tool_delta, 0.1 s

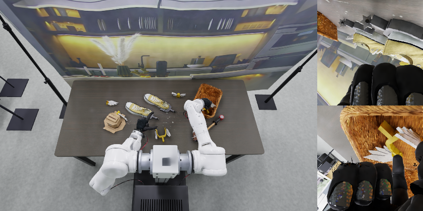R 369 1242 651, -9 98 19, -90 0 -43, 27, tips 2 -140 202, 4 -170 195, 2 -128 109, 15 -127 98, 24 -125 89. L -28 1260 519, 89 41 21, -21 -6 98, 90, tips -63 99 195, -53 221 192, -18 123 105, -6 123 92, 0 126 80. Camera 1347, 1 88 47, 100 -2 0

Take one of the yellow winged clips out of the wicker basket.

R501494505501502503501
